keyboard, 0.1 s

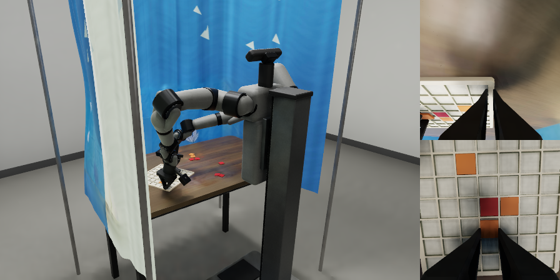R -208 698 1462, -17 94 -29, -86 0 52, 24. L -203 702 1296, -22 97 13, -50 0 -87, 7. Camera 719, 0 34 94, 100 0 0

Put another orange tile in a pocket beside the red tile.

R> z13 L> x5
